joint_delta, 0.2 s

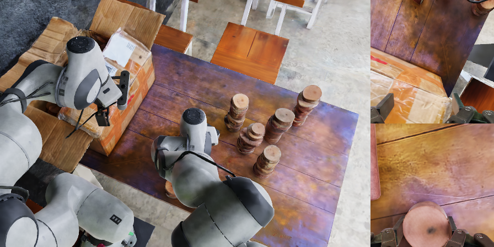R joints -90 -37 142 -120 41 144 35, 367 151 12, 0 0 -100, -20 -98 0, 64. L joints -5 -43 28 -156 22 115 73, 307 431 264, -1 0 -100, -92 -40 1, 88. Camera -108 -40 1269, 43 19 -88, 41 -91 0

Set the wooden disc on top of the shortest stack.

R544556445482446463534460 L500500500500500500500499
